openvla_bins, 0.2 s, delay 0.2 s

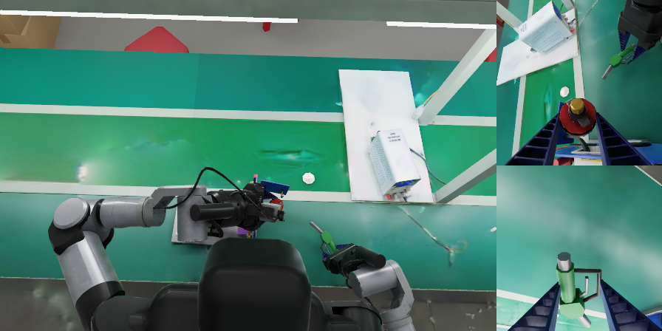R 275 285 1161, -14 6 99, -88 45 -15, 46. L 72 111 966, 73 5 68, -9 100 3, 41. Camera 1227, 1 -41 -91

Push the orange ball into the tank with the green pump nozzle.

123 133 133 117 134 138 0 128 128 128 128 128 128 0
